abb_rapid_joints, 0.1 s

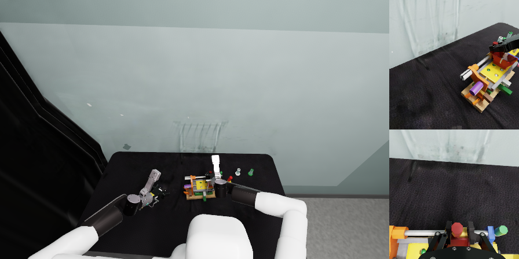R joints 79 27 -100 -92 113 6 -56, 574 -32 148, 75 13 -64, 16 -99 -2, 24. L joints -88 89 112 -122 -79 17 4, 434 235 178, 66 -43 -62, -54 -84 0, 0. Camera -79 65 1197, 70 2 -71, 5 -100 3
T_ROB_R: MoveAbsJ [78.9,26.5,-100.0,-92.3,113.3,5.9,-56.3], vmax, fine, tool0;
T_ROB_R: g_MoveTo 24.4;
T_ROB_L: MoveAbsJ [-88.1,89.2,112.3,-122.2,-79.0,16.8,3.8], vmax, fine, tool0;
T_ROB_L: g_MoveTo 0.0;

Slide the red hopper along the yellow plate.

T_ROB_R: MoveAbsJ [79.0,28.2,-100.2,-93.0,113.1,6.3,-55.3], vmax, fine, tool0;
T_ROB_R: g_MoveTo 23.7;
